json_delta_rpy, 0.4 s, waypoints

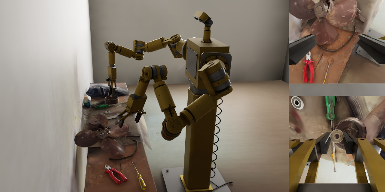R 533 -450 94, 2 1 -100, 35 -94 0, 29. L 451 313 190, 22 -42 -88, -88 -47 1, 90. Camera 522 1772 886, -10 -93 -34, -99 11 0

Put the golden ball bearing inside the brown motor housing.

{"right": {"position": {"x": -21.6, "y": -46.6, "z": 0.6}, "rotation": {"roll": -0.9, "pitch": 1.7, "yaw": 2.3}, "grip": 0.00}, "left": {"position": {"x": -6.0, "y": -29.8, "z": 8.1}, "rotation": {"roll": 0.5, "pitch": -0.5, "yaw": -0.7}, "grip": 1.00}}
